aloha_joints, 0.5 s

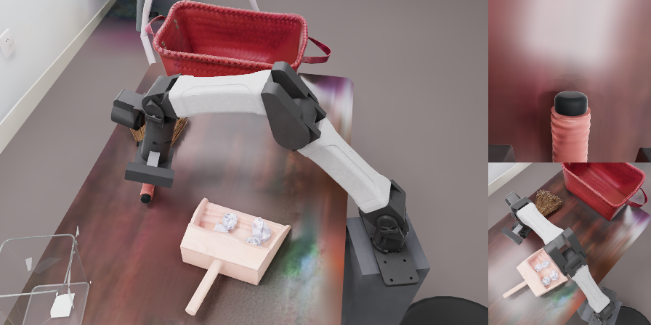R joints -23 138 122 -62 -12 -105, 486 -216 34, 27 11 -96, 96 -14 26, 23. Camera 358 516 837, -8 -68 -73, -99 11 0
[-0.404, 2.408, 2.126, -1.076, -0.204, -1.827, 0.31]

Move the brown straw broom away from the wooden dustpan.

[-0.425, 2.430, 2.122, -1.051, -0.216, -1.865, 0.00]
